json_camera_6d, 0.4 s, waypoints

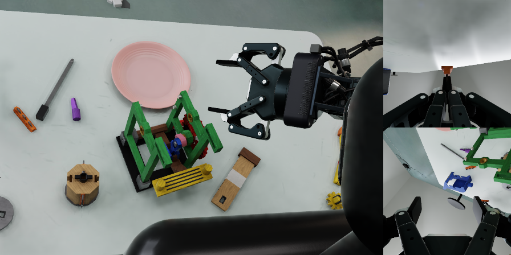R 41 -66 670, -81 -15 57, -18 98 2, 72. L -584 68 735, -72 -40 57, -68 54 -49, 2. Camera 857, 27 -45 -85
{"right": {"position": [0.041, -0.066, 0.670], "rotation": [0.565, 0.084, 0.821, -0.175, 0.984, 0.020], "gripper": 0.072}, "left": {"position": [-0.584, 0.068, 0.735], "rotation": [0.116, 0.741, 0.661, -0.685, 0.542, -0.487], "gripper": 0.002}}

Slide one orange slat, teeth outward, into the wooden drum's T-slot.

{"right": {"position": [0.040, -0.066, 0.670], "rotation": [0.566, 0.084, 0.820, -0.175, 0.984, 0.020], "gripper": 0.072}, "left": {"position": [-0.493, -0.002, 0.757], "rotation": [0.375, 0.768, 0.519, -0.798, 0.553, -0.240], "gripper": 0.000}}
